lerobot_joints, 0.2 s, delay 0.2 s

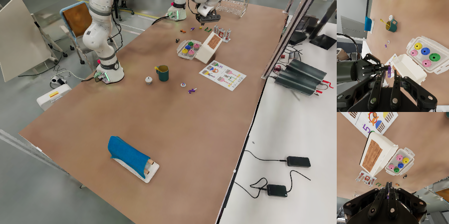R joints 21 25 21 -91 24 115 84, 454 -6 271, -30 39 -87, -80 -60 0, 7. L joints -36 -2 -21 -137 -48 180 135, 420 35 304, 41 -58 -70, -44 55 -71, 30. Camera 861 -1148 858, -32 50 -81, 86 50 -3
{"right_j1.pos": 20.7, "right_j2.pos": 24.7, "right_j3.pos": 21.3, "right_j4.pos": -90.7, "right_j5.pos": 23.8, "right_j6.pos": 114.7, "right_j7.pos": 83.7, "right_grip.pos": 8, "left_j1.pos": -36.3, "left_j2.pos": -1.8, "left_j3.pos": -20.6, "left_j4.pos": -136.8, "left_j5.pos": -47.7, "left_j6.pos": 180.2, "left_j7.pos": 135.0, "left_grip.pos": 34}

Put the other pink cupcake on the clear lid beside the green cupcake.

{"right_j1.pos": 20.7, "right_j2.pos": 24.7, "right_j3.pos": 21.4, "right_j4.pos": -90.7, "right_j5.pos": 23.8, "right_j6.pos": 114.7, "right_j7.pos": 83.7, "right_grip.pos": 0, "left_j1.pos": -37.0, "left_j2.pos": 0.4, "left_j3.pos": -20.8, "left_j4.pos": -135.2, "left_j5.pos": -52.6, "left_j6.pos": 182.6, "left_j7.pos": 140.5, "left_grip.pos": 34}
